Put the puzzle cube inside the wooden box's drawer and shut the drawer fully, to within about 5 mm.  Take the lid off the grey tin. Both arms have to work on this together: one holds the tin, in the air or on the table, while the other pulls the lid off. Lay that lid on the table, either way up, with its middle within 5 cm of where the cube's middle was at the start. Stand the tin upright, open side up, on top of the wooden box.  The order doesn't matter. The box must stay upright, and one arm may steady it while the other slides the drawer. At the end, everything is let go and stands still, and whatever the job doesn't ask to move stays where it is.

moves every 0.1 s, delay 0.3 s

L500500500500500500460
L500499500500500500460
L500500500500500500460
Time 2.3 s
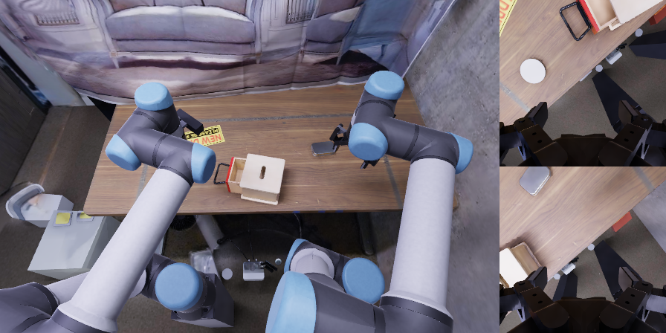C559 R567688368500600500575500433085 L441691365501600498575498434085

L500500500500500500460
L500501500500500500475
L500501499500500500486
hold
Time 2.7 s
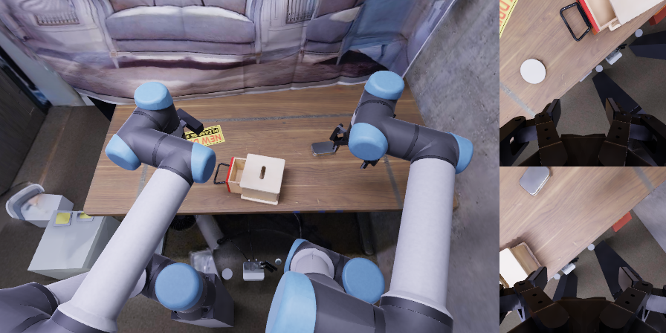C559 R567688368500600500575500433085 L441690365501600499575498434049

hold
hold
hold
L502505504499498500500
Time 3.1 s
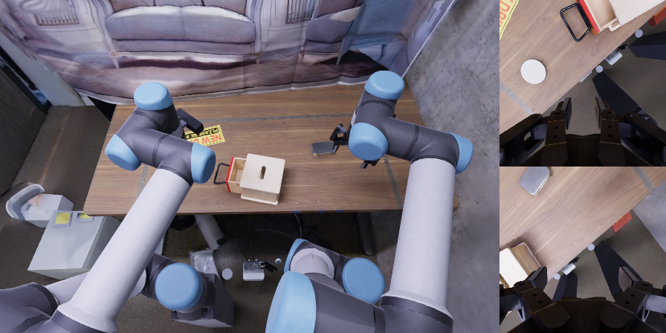C559 R567688368500600500575500433085 L441690365501600499575498434030

L509516516499494498500
L517533532498488495500
L523551544497482492500
L524564550495478490500
L521572548494477490500
L516574543494478490500
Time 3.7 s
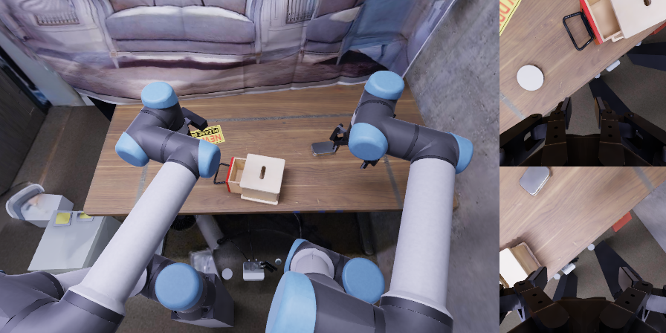C559 R567688368500600500575500433085 L446698373506600498581494442030

L511569534494480491500
L507557524495483493500
L503537513496489496500
L500518504498495498500
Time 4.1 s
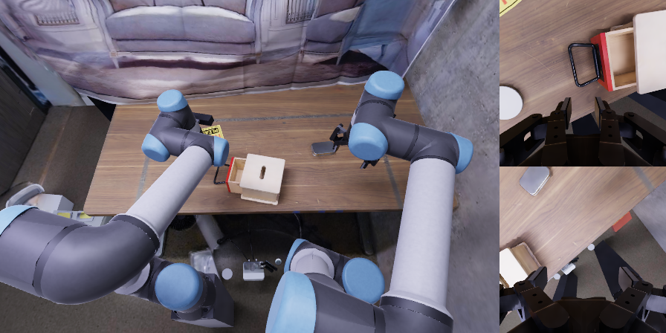C559 R567688368500600500575500433085 L453723390520598495592480467030

L499505500
L499502499
L499502499
L499501500
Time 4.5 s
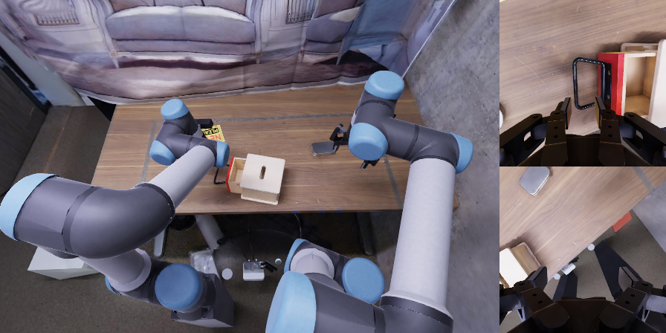C559 R567688368500600500575500433085 L455735395525597495594474479030

L499501500
hold
L499502499
L499502499
L499501500
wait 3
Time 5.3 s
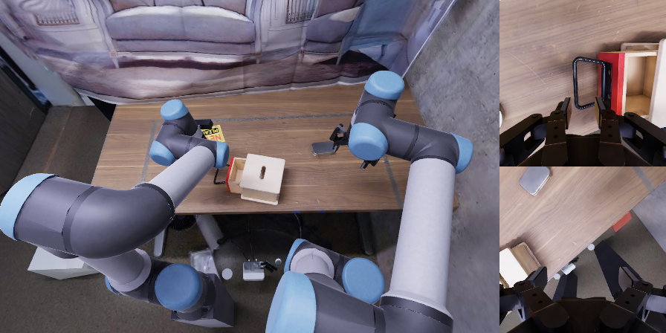C559 R567688368500600500575500433085 L454735395526596494594474480030

hold
L501514502
L506543504
L509568503500501501500
L508563500
L504534498
L502510498
hold
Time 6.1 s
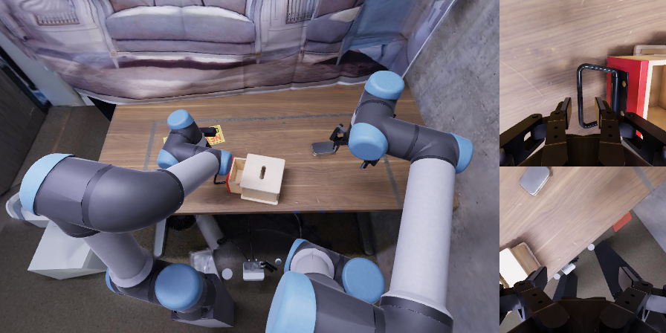C559 R567688368500600500575500433085 L456751397525597495594474479030

hold
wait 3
L500500500500500500470
L500499500500500500470
L500499500500500500471
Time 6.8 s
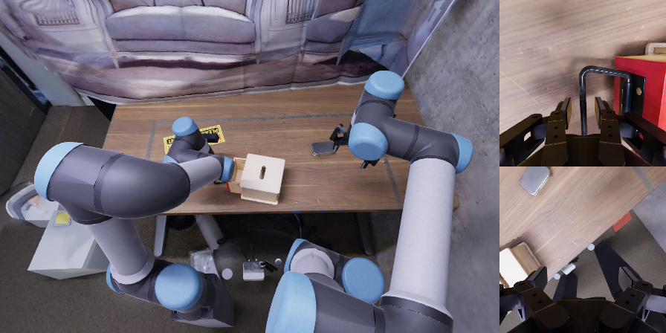C559 R567688368500600500575500433085 L457756396525597494594474479030

L500499500500500500486
L500496502500500500492
L500492504500500500492
L496493504500500499492
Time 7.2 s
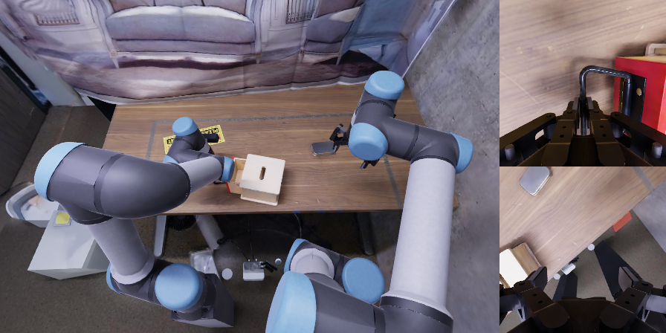C559 R567688368500600500575500433085 L457756396525597494594475479008

L493496504
L492498503
L494499503
L494500503
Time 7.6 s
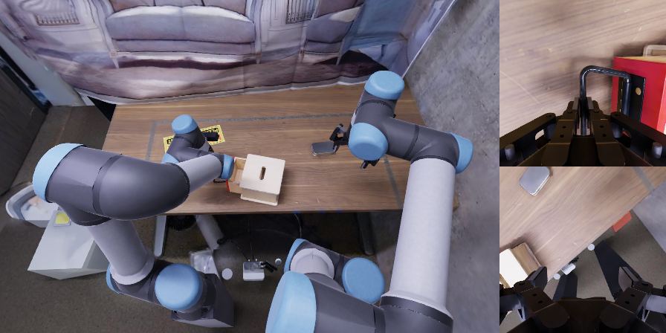C559 R567688368500600500575500433085 L456755397525597494594474479008

L493500503
L493500503
L494500502
L495501503
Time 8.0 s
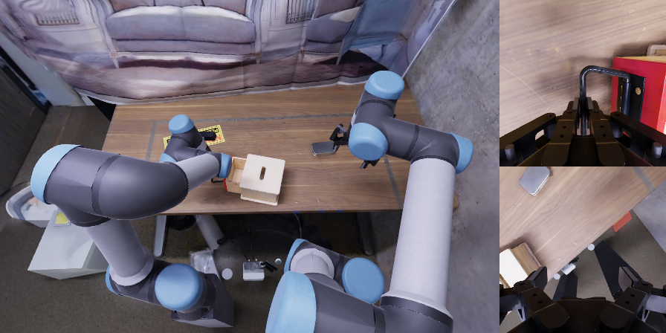C559 R567688368500600500575500433085 L454755397526596494594474479008

L495501502
L495501502
L496500502
L497501502
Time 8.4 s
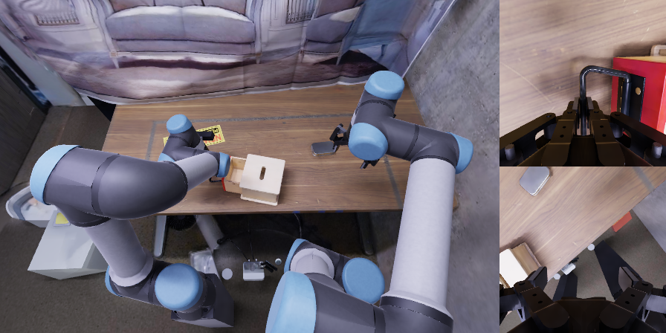C559 R567688368500600500575500433085 L453755398526596494594474479008

L497502501
L497503501
L497503501
L498504501
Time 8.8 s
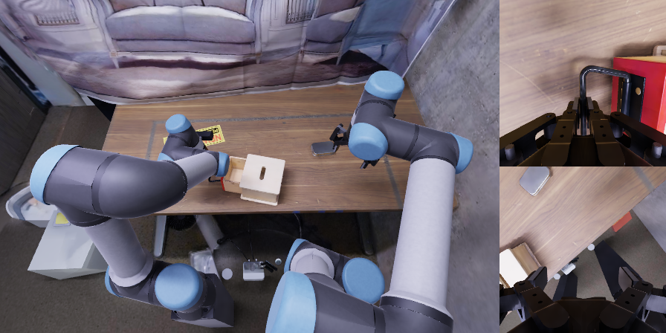C559 R567688368500600500575500433085 L452755398526596494594474479008

L498503501
L498504501
L497503500
L497504500
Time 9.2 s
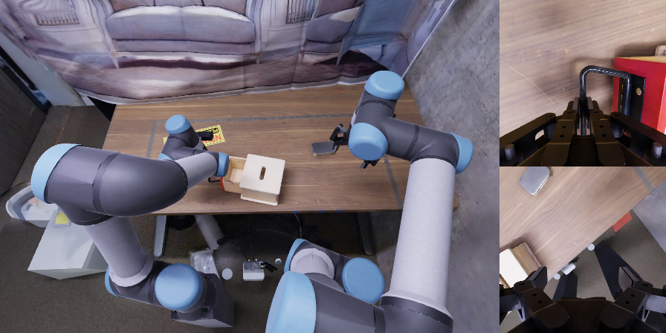C559 R567688368500600500575500433085 L452756398526596494594474479008

L497503500
L498503500
L498502500
L498502500
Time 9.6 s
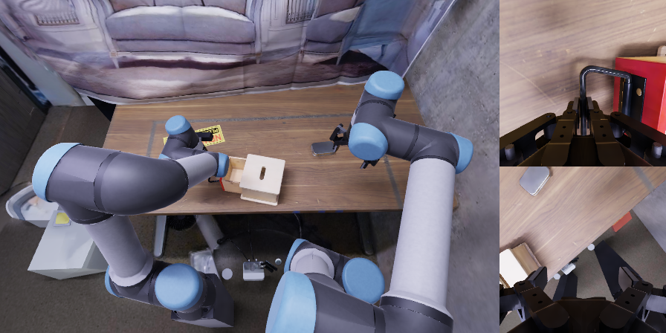C559 R567688368500600500575500433085 L451757398526596494594474479008

L498501500
L498501500
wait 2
L499500500500500501522
L499500500500500501522
L500500500500500500522
L501499500500500500512
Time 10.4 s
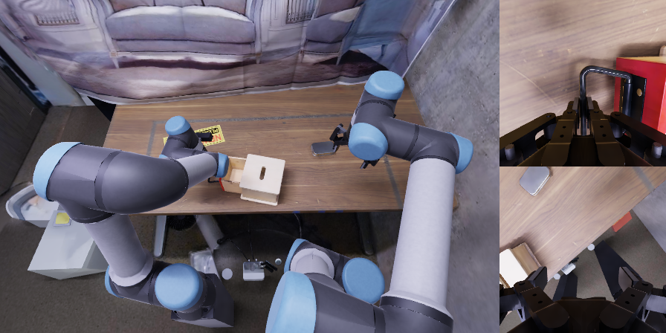C559 R567688368500600500575500433085 L451758398526596494594474479008

hold
hold
hold
hold
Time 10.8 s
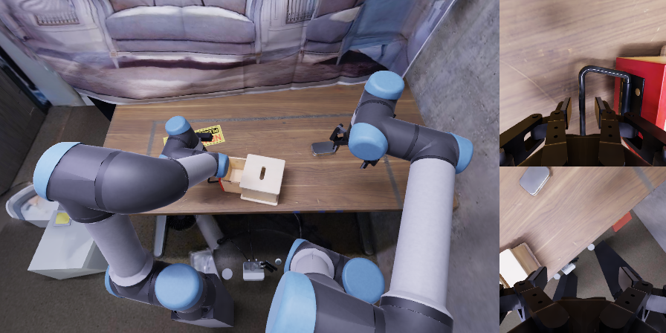C559 R567688368500600500575500433085 L451758398525597494594474479030

L498484502
L493455504
L490443503
L493462502
L497488501
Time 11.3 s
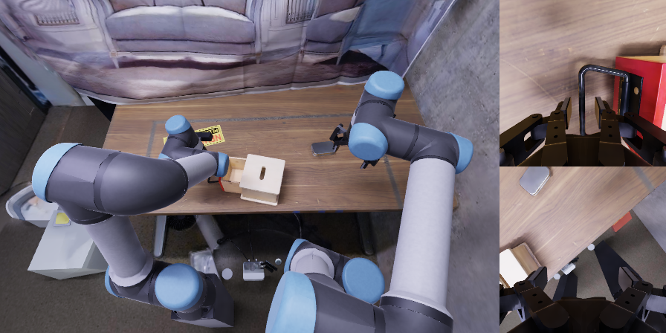C559 R567688368500600500575500433085 L450755398525597493594474479030

hold
hold
hold
L480492497
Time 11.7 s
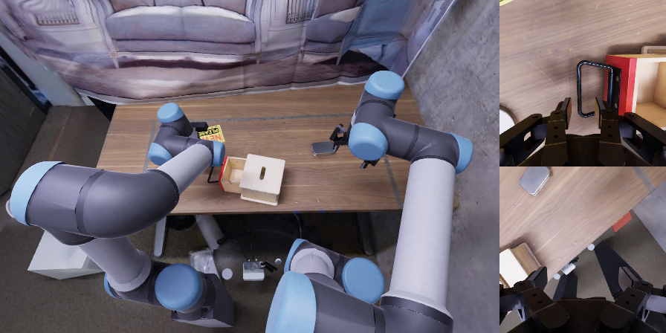C559 R567688368500600500575500433085 L448743399525597494594474479030

L437477486
L402463471
L411466468
L454481480
L488494494
hold
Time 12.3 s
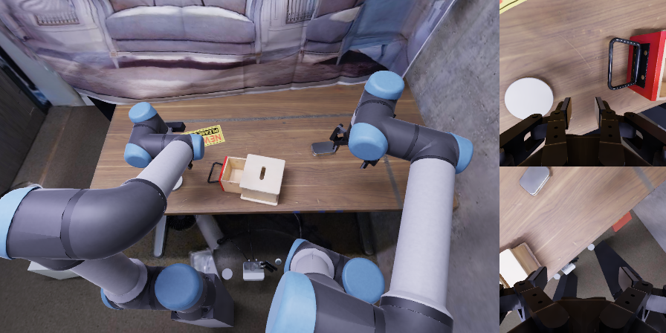C559 R567688368500600500575500433085 L425735392525597494594474479030

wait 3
R503501505
R511504519500498500500
R523510540500495500500
R535518560500493500500
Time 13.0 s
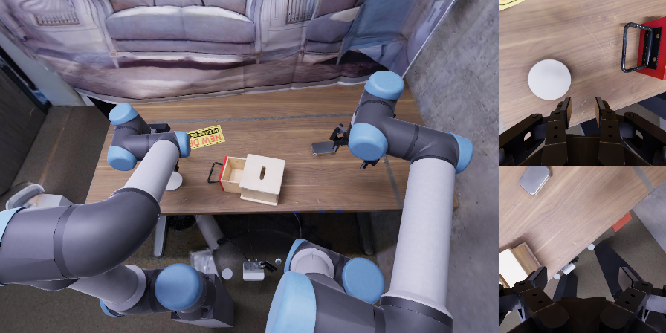C559 R567688368500600500575500433085 L418731388525597494594474479030

R545529574500491500500
R552541583501491500500
R556553585501490500500
R557563583501490500500
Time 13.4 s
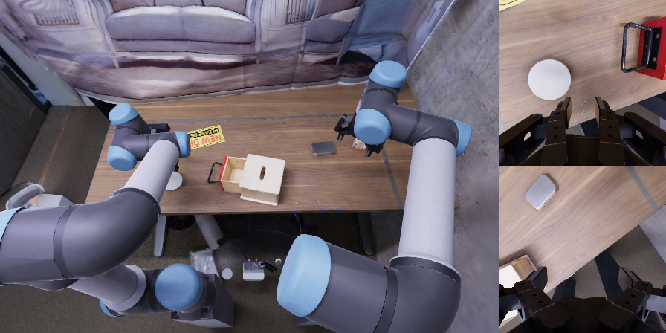C559 R576693383500600499579500438085 L418731388525597494594474479030

R556570576500489500500
R551573566500490500500
R543568552500492500500
R532556537500494500500
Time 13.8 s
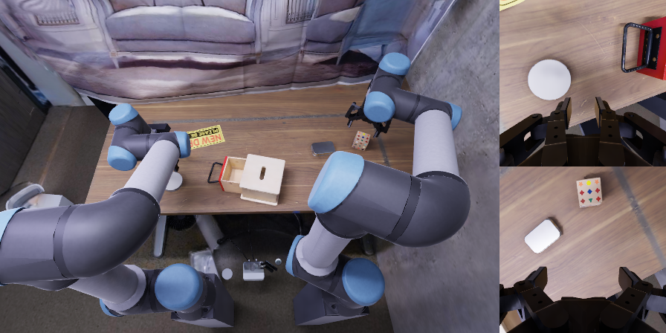C559 R595714414500600500586500449085 L418731388525597494594474479030

R521536523500496499500
R510516511
R504503504
R501500502
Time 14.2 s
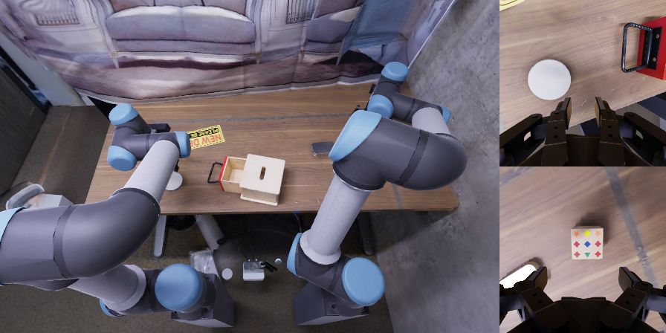C559 R609737431499600499591500458085 L418731388525597494594474479030

hold
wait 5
R502515502
R504545504
R505557503
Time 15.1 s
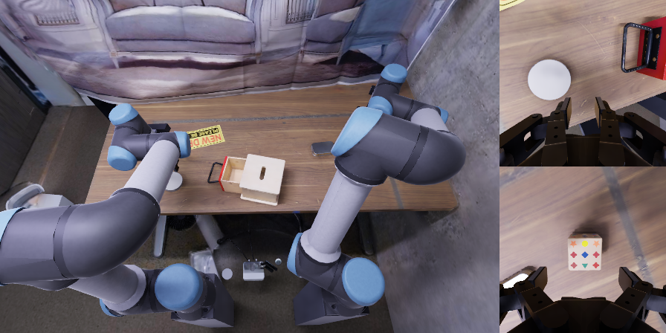C559 R611739433500600499591500458085 L418731388525597494594474479030

R503539501
R501512499
R500501498
R500501498
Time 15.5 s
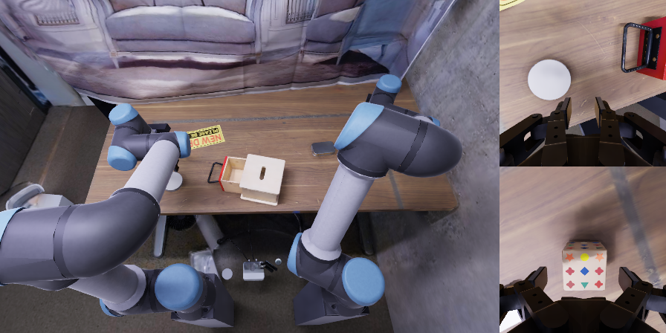C559 R612753435500600500591499459085 L418731388525597494594474479030

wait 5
R500499499500500501460
R500499500500500500460
R500499500500500500460
R500499501501500500460
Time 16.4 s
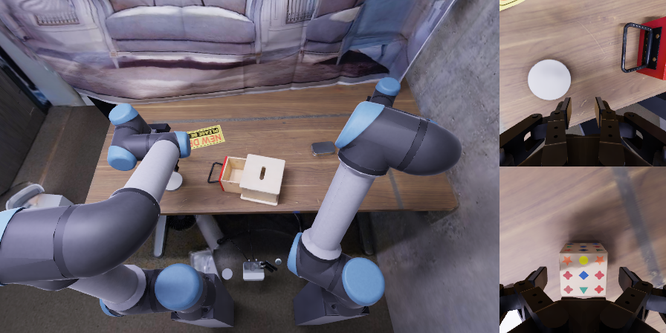C559 R612755435500600499591500459084 L418731388525597494594474479030

R500499500501500500460
R499499500500500500460
R499500500500500500460
R499500501500500500460
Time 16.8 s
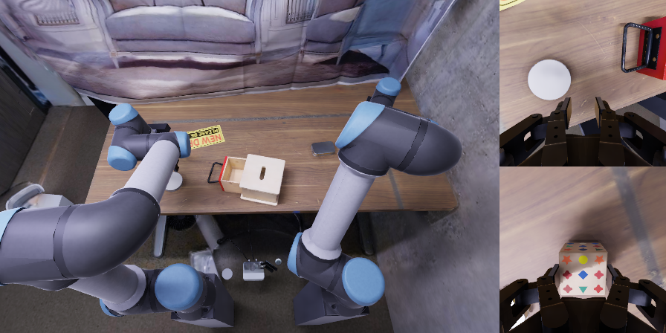C559 R612755434500600500591500459051 L418731388525597494594474479030

hold
R491483505500496500490
R470445512500488500490
R450410515500481500490
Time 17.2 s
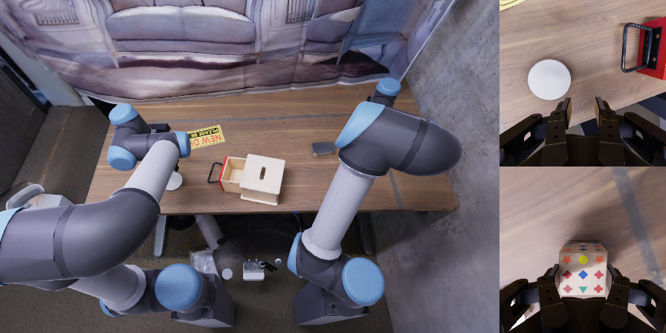C559 R612755434500600500591500459051 L418731388525597494594474479030

R451414511501482500490
R473453505501490500490
R492486502501497500490
R499498502
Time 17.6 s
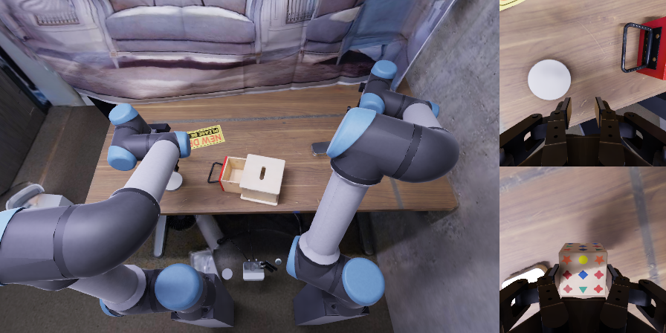C559 R601734437500600499596500473051 L418731388525597494594474479030

R499498501
R499498501
R499498501
R499498501
R499498501
R500498501
R500498501
hold
R493499502500498500490
R473498503499491499490
R443497504499482499490
R414496502499472499490
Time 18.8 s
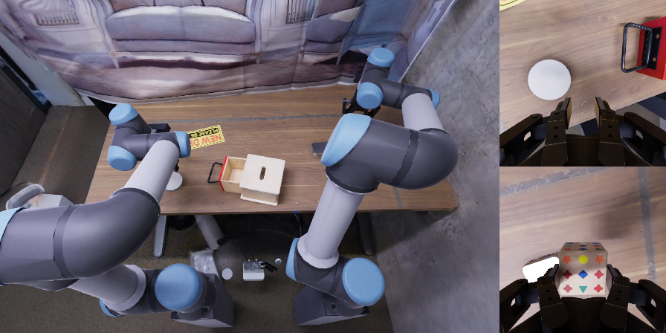C559 R596727438500600500598500479051 L418731388525597494594474479030

R391495496498465500490
R375495485497459499490
R365495473497455499490
R363495461498453498490
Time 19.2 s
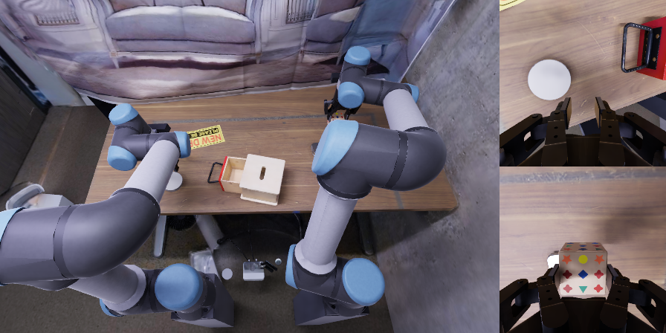C559 R574726439501600499600499503051 L418731388525597494594474479030

R366495449497452498490
R375495439497454498490
R388495433497456498490
R406496433498461499490
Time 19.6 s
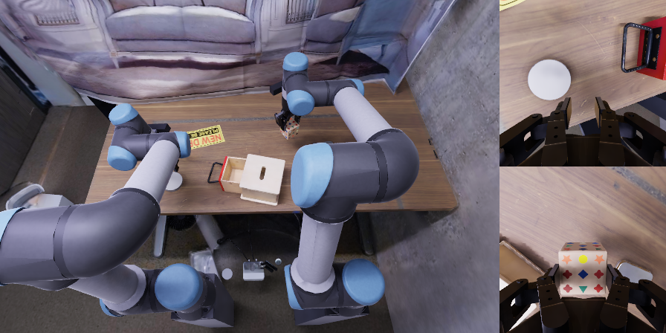C559 R525724428504600497582498557051 L418731388525597494594474479030

R425497438498466498490
R446498450498475499490
R468499467499484499490
R487500485499493500490
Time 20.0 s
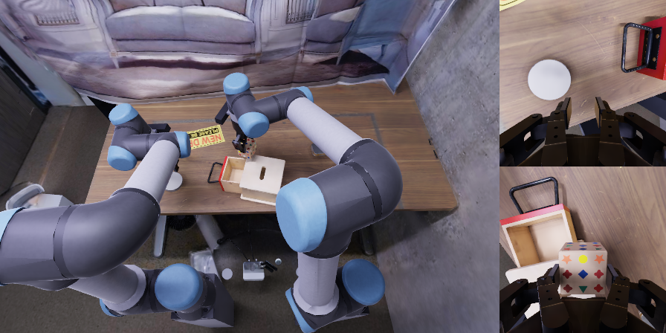C559 R485722404507600498541499591051 L418731388525597494594474479030

R498501496
hold
hold
hold
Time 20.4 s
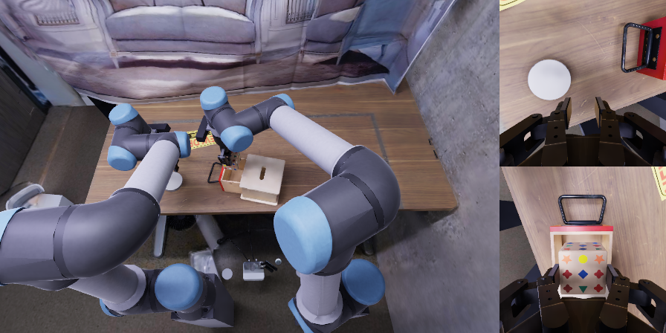C559 R474721393508600498523500597051 L418731388525597494594474479030

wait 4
R501518500
R503553500
R506583498
R507576495
R504540496
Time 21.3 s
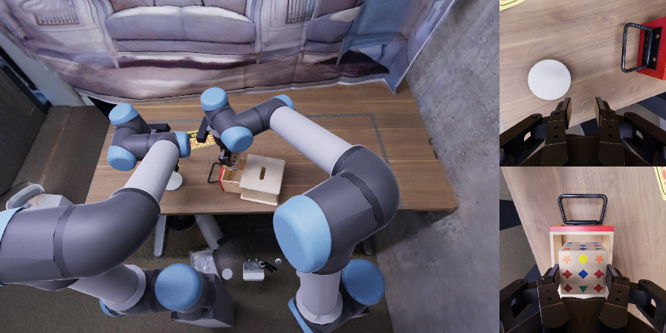C559 R474725393508600498522500597051 L418731388525597494594474479030

R501511499
hold
hold
hold
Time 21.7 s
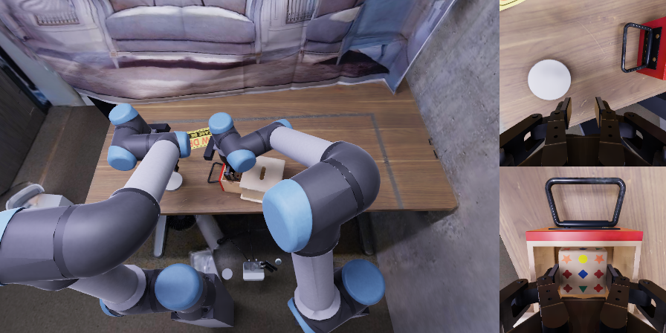C559 R476747392509600497522501597051 L418731388525597494594474479030

hold
R500499501501500500514
R500499501501500500507
R500499500500500500507
hold
R499494500
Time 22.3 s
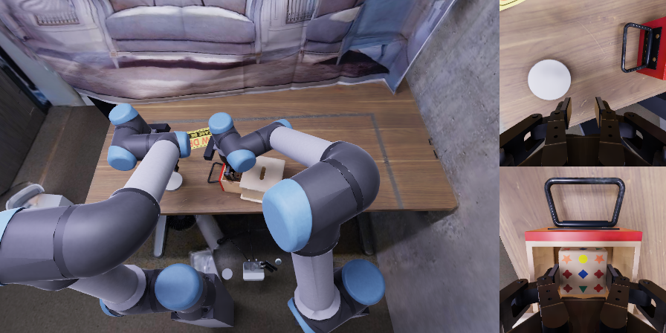C559 R476747392509600498522500597054 L418731388525597494594474479030

R499489500
R498484500
R498482500
R498487501
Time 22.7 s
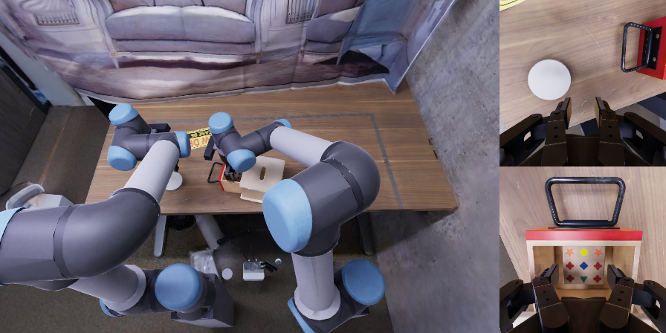C559 R476746392509600497522501597058 L418731388525597494594474479030

R498487501
R497485501
R497486500
R497486500
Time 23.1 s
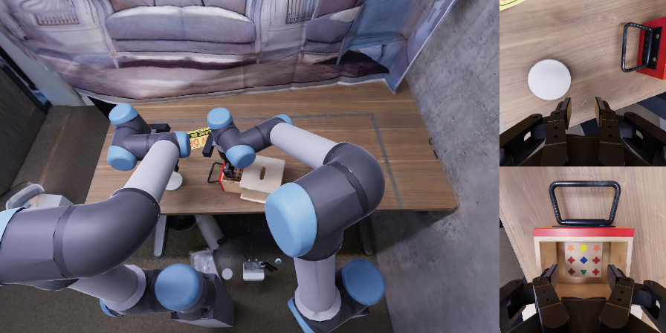C559 R476742392509600497522501597058 L418731388525597494594474479030

R498485500
R498487500
R498488500501500500527
R497487500501500500527
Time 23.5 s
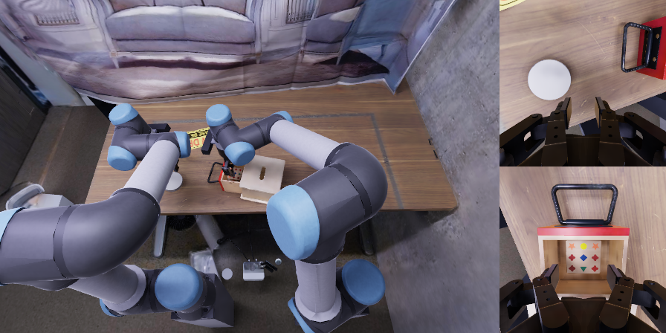C559 R476738392509600497522501597058 L418731388525597494594474479030

R498488500501500500525
R498493500500500501513
R499497500
R499497500
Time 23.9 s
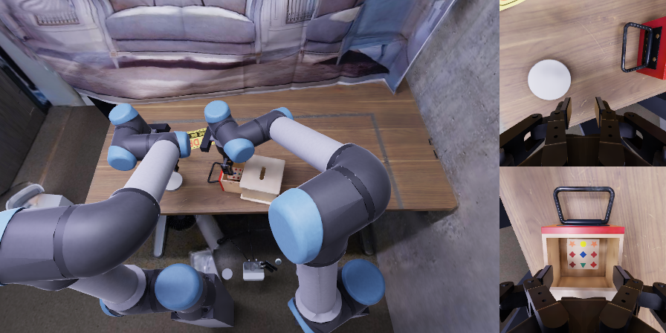C559 R475734392509600498522500597077 L418731388525597494594474479030

R499497500
R499498500
hold
hold
